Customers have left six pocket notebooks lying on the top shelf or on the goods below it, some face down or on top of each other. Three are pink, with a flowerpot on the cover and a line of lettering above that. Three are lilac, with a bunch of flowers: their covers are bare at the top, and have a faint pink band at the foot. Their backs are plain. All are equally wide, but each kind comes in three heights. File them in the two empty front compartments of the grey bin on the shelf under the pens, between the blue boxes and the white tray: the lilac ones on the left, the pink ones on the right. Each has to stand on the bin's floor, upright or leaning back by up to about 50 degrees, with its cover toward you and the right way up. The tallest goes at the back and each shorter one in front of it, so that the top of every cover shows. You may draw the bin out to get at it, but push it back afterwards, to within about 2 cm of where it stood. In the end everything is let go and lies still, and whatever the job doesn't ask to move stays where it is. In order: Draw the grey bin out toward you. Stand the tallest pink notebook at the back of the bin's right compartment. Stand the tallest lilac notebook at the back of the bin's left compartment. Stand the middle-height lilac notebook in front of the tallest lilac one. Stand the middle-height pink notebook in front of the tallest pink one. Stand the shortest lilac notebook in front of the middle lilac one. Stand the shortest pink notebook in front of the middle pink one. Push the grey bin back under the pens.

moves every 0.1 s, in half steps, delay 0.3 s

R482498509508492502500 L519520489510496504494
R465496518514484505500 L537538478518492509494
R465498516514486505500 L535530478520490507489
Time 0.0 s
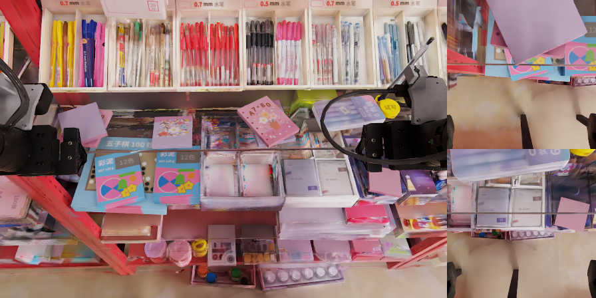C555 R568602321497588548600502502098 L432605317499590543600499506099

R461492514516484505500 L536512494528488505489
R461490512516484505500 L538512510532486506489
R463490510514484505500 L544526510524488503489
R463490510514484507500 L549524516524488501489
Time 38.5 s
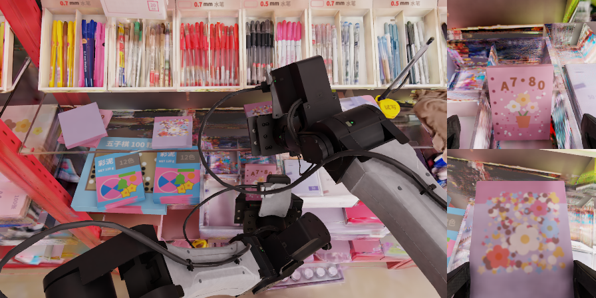C555 R524615342486575564598502520074 L524652329497538592600502502093

R494438468499472518500 L437450439449512477500
R506470466495466516500 L439472445447512485500
R514488469495466512500 L452484456452510492500
R514488469499462514500 L468462468456512490500
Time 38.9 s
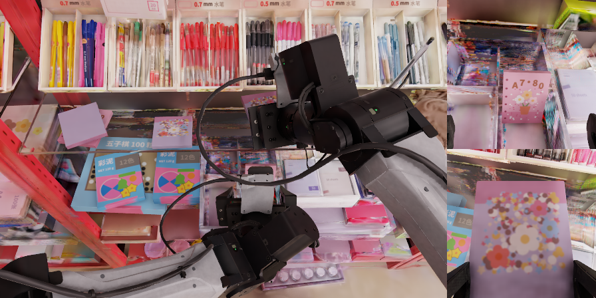C555 R522604338476574562596508527074 L516636320511551585599483498098

R510488466499458516500 L475442481459514488500
R510486468501458516500 L477434489461514488500
R511474479507460514500 L476428495465512486500
R511466485511462513500 L478430499467512488500
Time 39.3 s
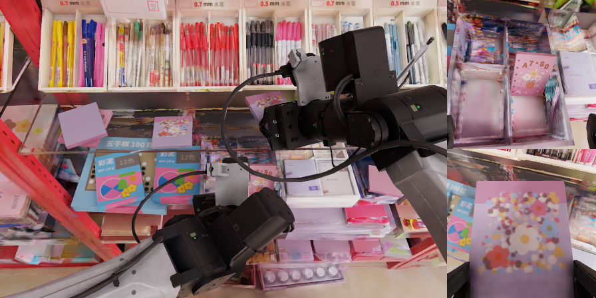C555 R526603336465574558592515537074 L510631316517565574597478497098

R514458491515464513500 L478430503470510491500
R504460494515470511500 L486456499476510495500
R500464498520476507500 L488464499476510497500
R500476500524480503500 L486462503474510497500
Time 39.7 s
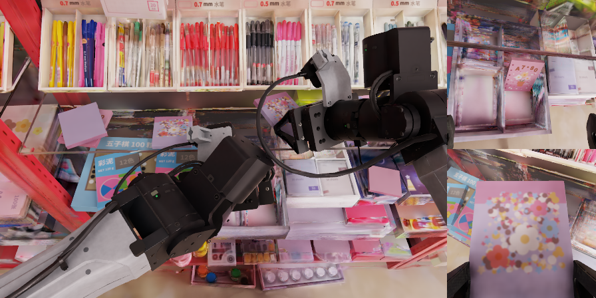C555 R532601335452570553584521550074 L506614319526572564594466500098

R506478504528484503500 L483438515476508493500
R508480504526488503500 L486446509482508493500
R496478496530492503500 L488448503480510493500
R483478487534496504500 L486450503476512493500
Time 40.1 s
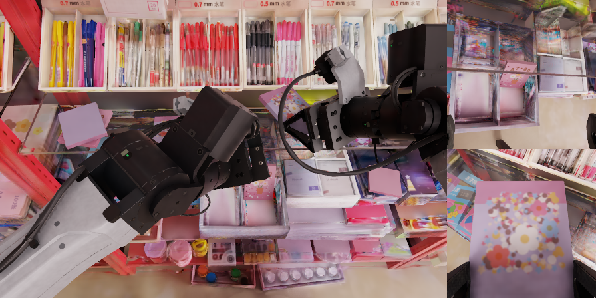C555 R534599335446565554580519558074 L504605322530576558592461503098

R479480479536500504500 L485436511474512491500
R481472487534502504500 L488452505478512493500
R486472493540510504500 L493486488480512497500
R492482494546518502500 L495516476482510503500
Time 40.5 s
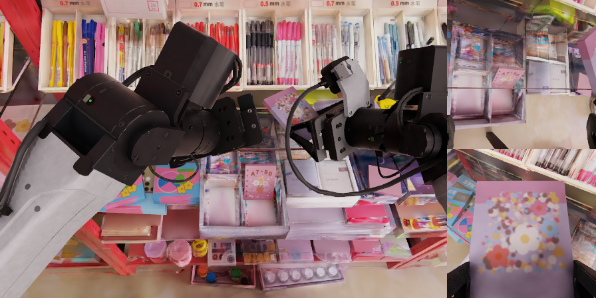C555 R534601332445559559579513560074 L502592326536577553589455505098

R495494488550526499500 L497520480486508503500
R497484490554532497500 L499512490492506502500
R490468501554538495500 L500508496494506502500
R486464507552544493500 L500506498496504502500
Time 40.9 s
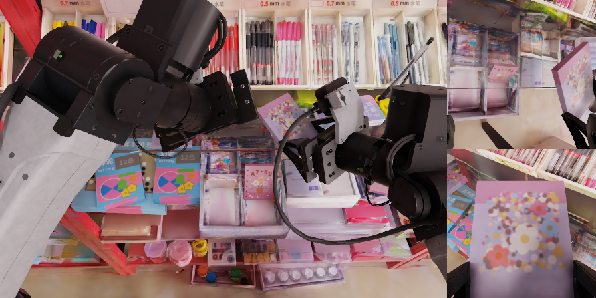C555 R531603328447550568580504559074 L501590325538579548589454506098

R480464509551546491500 L502504498
R484468507549548488500 L502502502
R486474507547550488500
R488476507545548490500 L500496502
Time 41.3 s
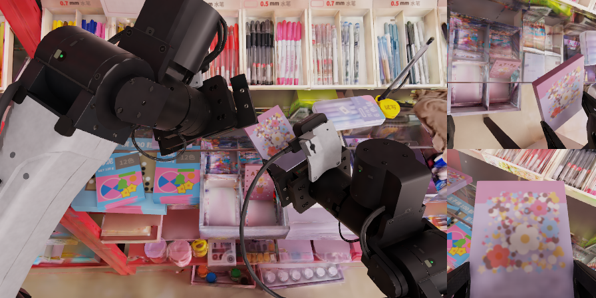C555 R522606322456536583584484551074 L501591324538581545589455506098

R501472512536542496500 L498496502
R505470512534542496500
R504464508536542498500
R496470502534536498500
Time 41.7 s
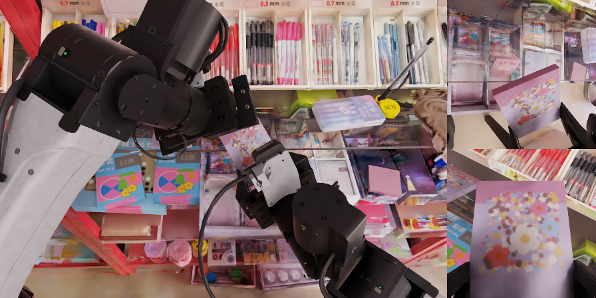C555 R514610320469525592587468538074 L501591324538581544589455505098

R498476500528532497500
R508472502524528501500
R508470502522524503500
R504478502518520503500
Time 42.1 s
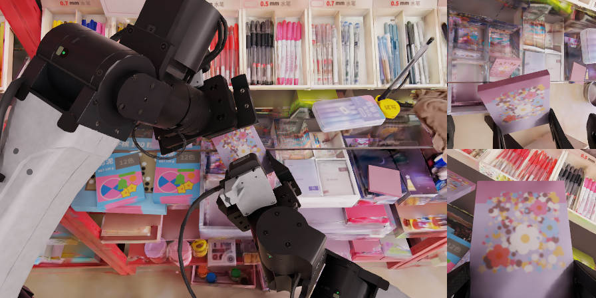C555 R511611320482515597588458522074 L501591324538581545589455505098

R500484500516518501500
R496488500514516499500
R496488498512514499500
R502486498510512502500
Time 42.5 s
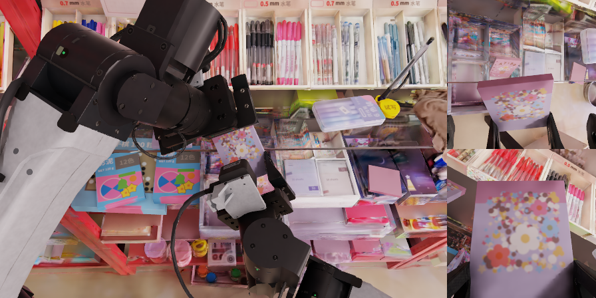C555 R510610320490507599588454512074 L501591324538581545589455505098

R506484498508510504500
R508484500506508504500
R506488500504506504500
R504492500
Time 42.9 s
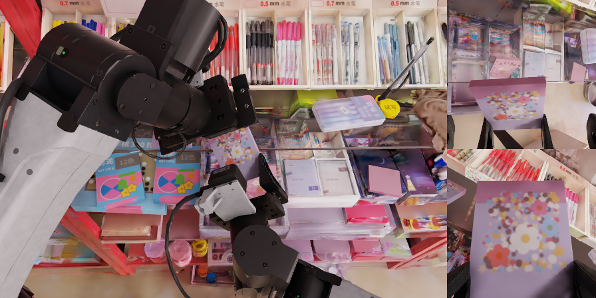C555 R509610320494503600588452507074 L501591324538581545589455505098

R502492500
R502494500
R500494500
R500494500
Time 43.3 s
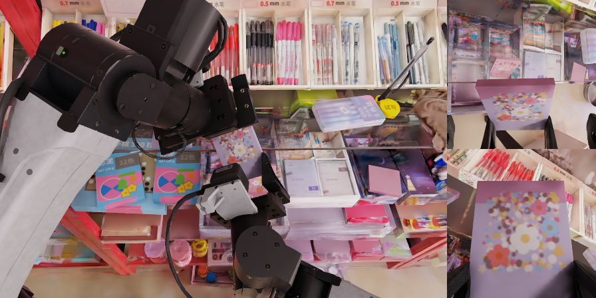C555 R510609320496502600588453505074 L501591324538581545589455505098

R498496500
hold
hold
R498496500
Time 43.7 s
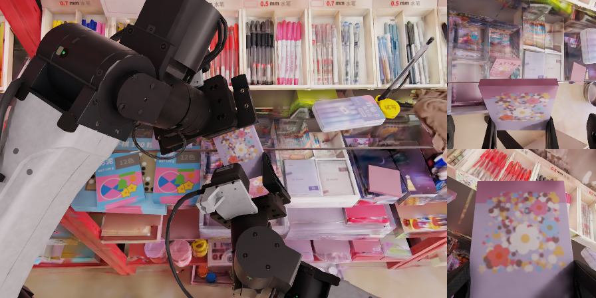C555 R510609320497502600588453504074 L501591324538581545589455505098

R500496500
R500496500
R500496500
R500496500
hold
hold
hold
R500496500
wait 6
L506506508502500498500
L509514516502502496500
L509524520
L507526518
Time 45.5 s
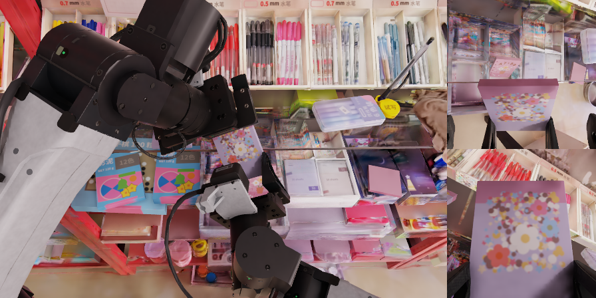C555 R510608320497502600589454504074 L501591324538581545589455505098

L507514510
L506502504504504496500
L504492498504504494500
L502492496504504496500
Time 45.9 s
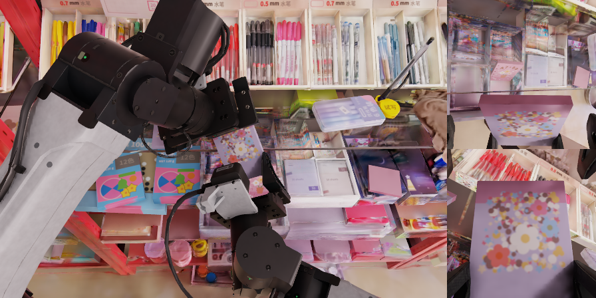C555 R510608320497501600589454504074 L502596328537581545589455507098

L500492492
L504500496
L506506500
L510512506
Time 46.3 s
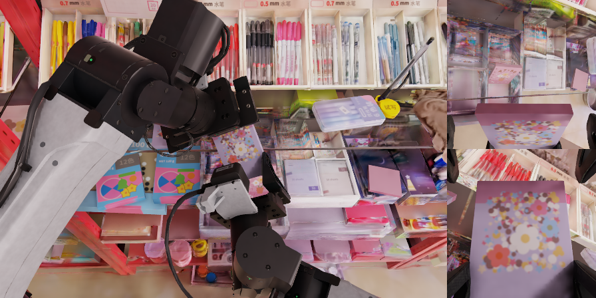C555 R510608320497502600589454504074 L502596329539580546589454506098

L512516509
L512516509
L512520509
L512516507
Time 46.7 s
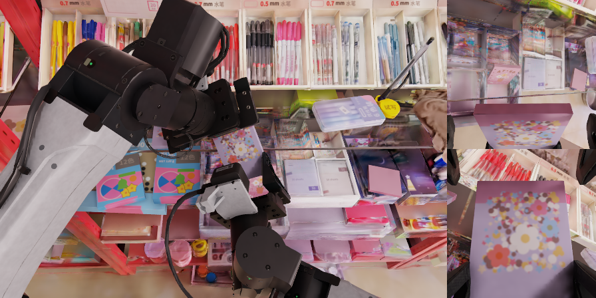C555 R510608320497502600588454504074 L503596329539579546588453505098

L510510504
L508506502
L506506500
L506506498
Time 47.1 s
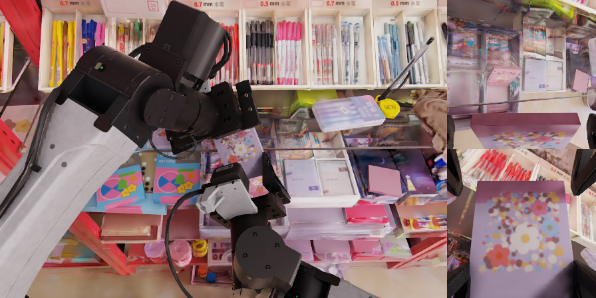C555 R510608320497502600588454504074 L504599330539580546588453505098

L506508498
L506506498
L504506500
L502504500
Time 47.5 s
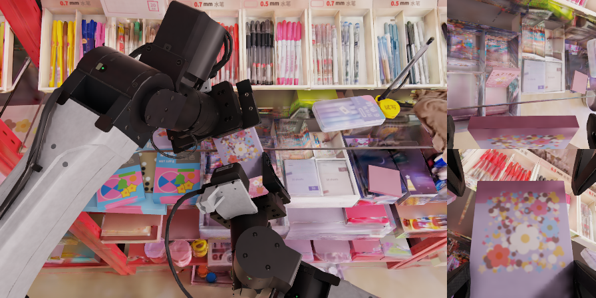C555 R510608320497502600589454504074 L504599331540579546588453504098

L502504500
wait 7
L500502500498500500494
L500502500498500500494
L500502500500500500489
L500500500500500500489
L498498500500498500489
L498496500500498500489
L498498500500498500489
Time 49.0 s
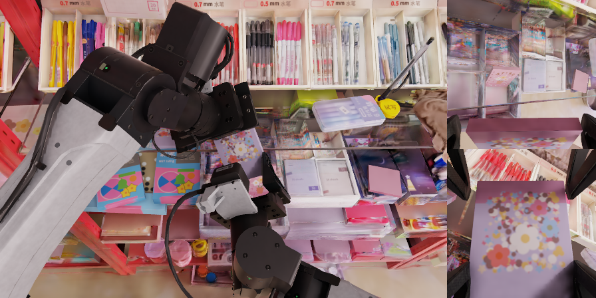C555 R510608320497502600589454504074 L504599331540580546588453505086

L498498498500500500489
L498498498500498500489
L498498498500498500494
L498498498500498500494
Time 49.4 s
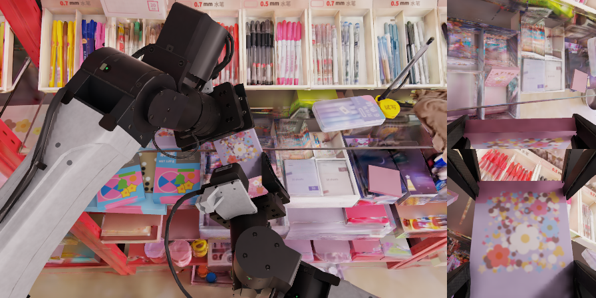C555 R510608320496502600588453504074 L505599331540579546588453504074

R502500500500500500525 L498498498500498500494
R502500500500500500525 L498498498500500500504
R500500500500500500516
L500496502
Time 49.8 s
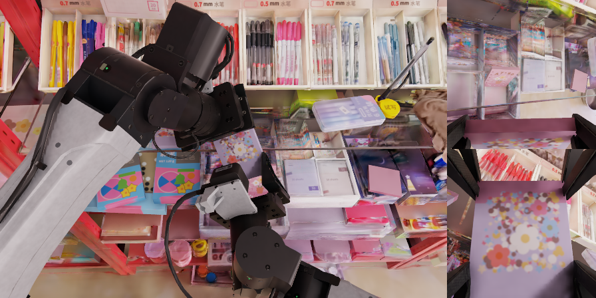C555 R510608320496502600588453504082 L504599331540580545588453504074

L500496502
L500496502
R503502472 L500496502
R507502442500500500500 L502496502
R501492440503496514500 L489480513509496484500
R502492456503494526500 L479464527517492471500
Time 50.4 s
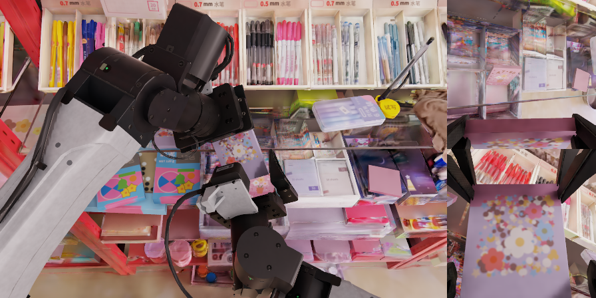C555 R510608320496501600589454504098 L504600331540580545588454505074

R501494490504494532500 L468448534526490459500
R498490510504492538500 L466428540533488450500
R495478518508490542500 L478420537535492446500
R491470520510488547500 L488422535535494444500
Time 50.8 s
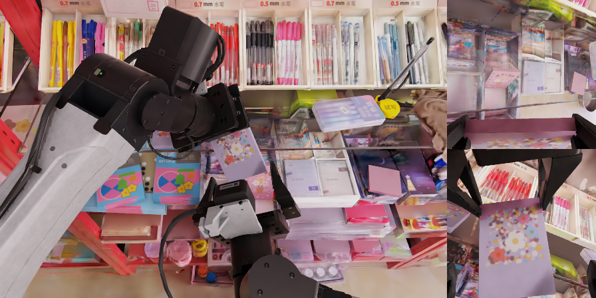C555 R509602312492497600594466506098 L500600333543576549585448507074

R485466517510484549500 L497428528535496444500
R483464515510484549500 L499430522535496442500
R483460515511482551500 L499426518535496442500
R481460515512482549500 L495418516537496442500
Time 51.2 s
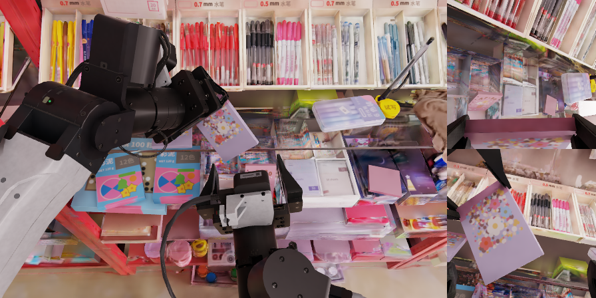C555 R509598314492491599599488507098 L495593338554557562570428505074

R481462515512482549500 L493418514537494442500
R483462515512482549500 L492422510535494444500
R483462515512482549500 L492426506535492444500
R485462515512482549500 L488428505535490444500
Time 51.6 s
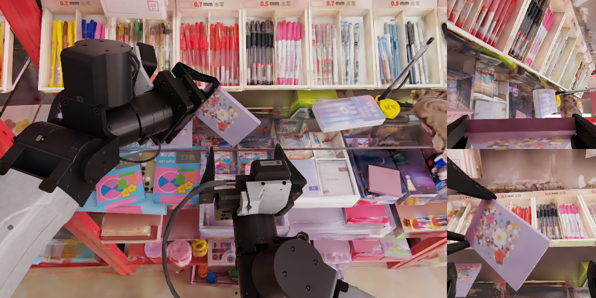C555 R508592317490484598598513512098 L493589340562535570550413500074

R483462515512482549500 L490428499535490444500
R483464517512482547500 L490424496535490442500
R483466517512482547500 L488424493535490442500
R485466517512482547500 L486424491535490442500
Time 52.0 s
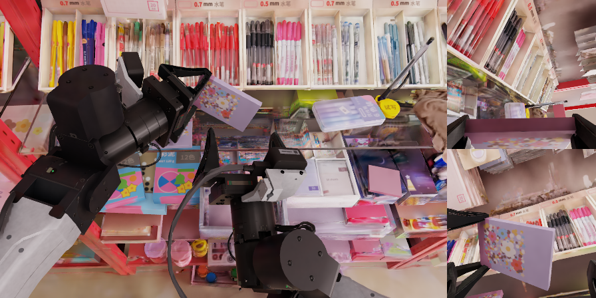C555 R508585320490476597591536518098 L493586341564513576528404493074

R483466515512482545500 L487428489533490442500
R483466515512484545500 L485432489533490442500
R483468515512484545500 L481436489531490441500
R485470517510484543500 L480442491531488441500
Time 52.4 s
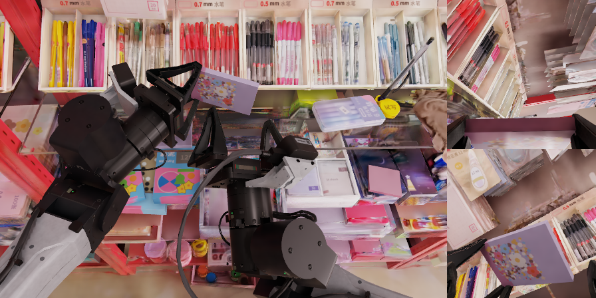C555 R507580322492470595580555524098 L491584342560494580507401487074

R487480513509486528500 L482452491524492455500
R487482511507486524500 L483456489522492459500
R483488511507488520500 L481458487522492463500
R481490513505488518500 L485466487520494467500
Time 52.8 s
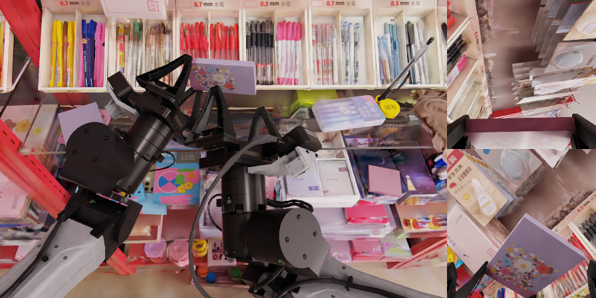C555 R507574325497462593561573532098 L490579342550470581482405476074

R479494511505490512500 L487476489515496471500
R479500511503490510500 L492484492513498473500
R477504513501490510500 L500490492511500475500
R473510517500492508500 L506498494509502474500
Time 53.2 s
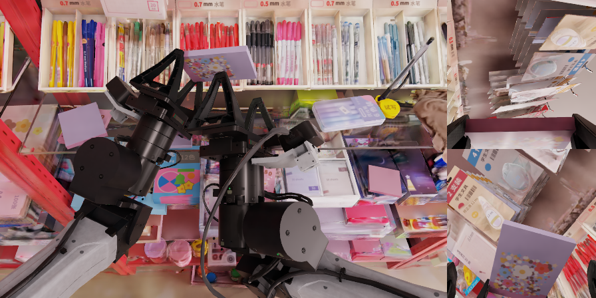C555 R507571326499459591549579536098 L488575341542458581470410468074

R477512515500494504500 L504498494507502480500
R481512511 L498494494507500486500
R486512507498496494500 L494490492506500490500
R488512507498498492500 L496492492506500494500
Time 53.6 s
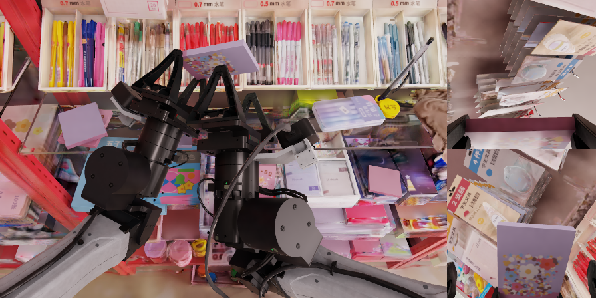C555 R505569327500458591541583539098 L490575342537452579461414466074

R488512507498498492500 L500498492
R488512507499498490500 L502500494
R486512505499498490500 L502502496
R486512505499498490500
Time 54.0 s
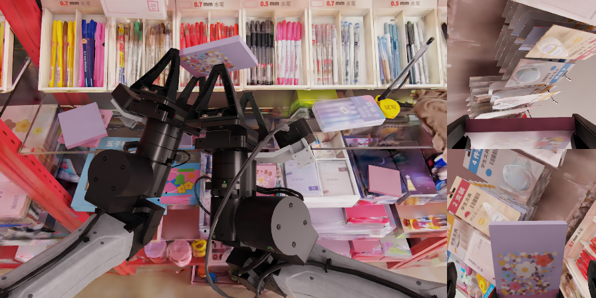C555 R505570327501457591539583539098 L488574341534449579458417464074

R488510503498498492500
R490508501498498494500
R496504500
R498504500
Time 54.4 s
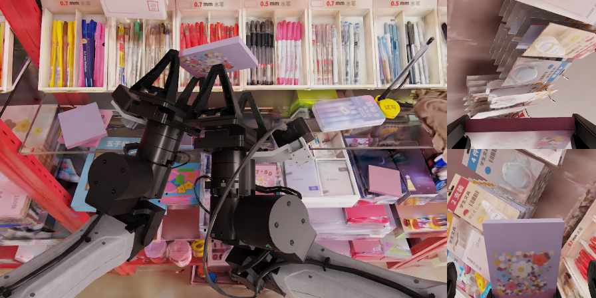C555 R504571328499458591541583539098 L489574341534448578458417463074

hold
hold
hold
R499496510498498498500
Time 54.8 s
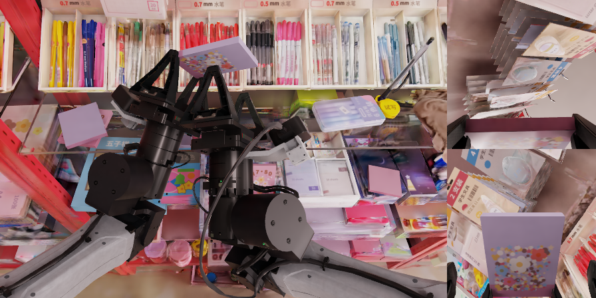C555 R503571328498458591542582539098 L489574341534448578458417463074

R499492522496494498500
R504484530496492502500
R510470533500492508500
R509466516501492510500
R506470504503494510500
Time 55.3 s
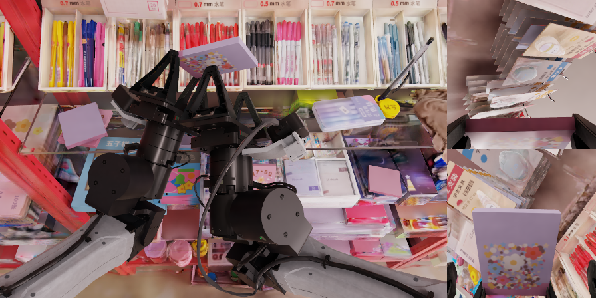C555 R503573332496461592545581537098 L489574341534448578458417463074

R504476494503494510500
R506474492503496510500
R508470500503498510500
R510468506503498510500
